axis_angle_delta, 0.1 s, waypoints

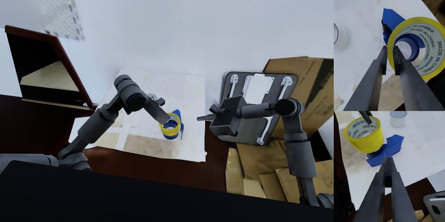R 553 -75 133, 28 66 -70, 92 -38 0, 0. L 560 88 111, 33 -30 -90, -66 -75 1, 9. Base. Head 8 52. Camera 141 10 693, 61 9 -79, 14 -99 0

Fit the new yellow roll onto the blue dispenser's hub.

right position: 0.0 0.0 0.0; rotation: -0.13 0.86 -0.49 0.6
left position: 0.1 0.0 -0.5; rotation: -0.51 -0.86 0.01 0.8; gripper: 0.0
base: 0.0 0.0 0.0
head: 0.0 -0.3
